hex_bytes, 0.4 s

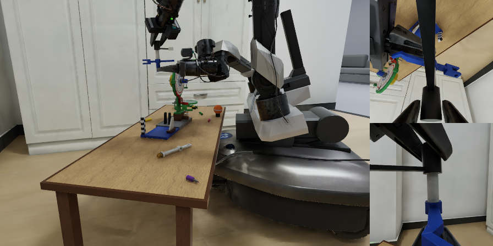R -86 24 853, -99 3 -13, -14 -5 99, 13. L -96 -63 848, -38 66 65, -83 6 -55, 28. Camera 600, 0 25 97, 100 0 0

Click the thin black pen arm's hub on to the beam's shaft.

7F08027FE7F87F77FBFFF8127FE8068078147F5FFF
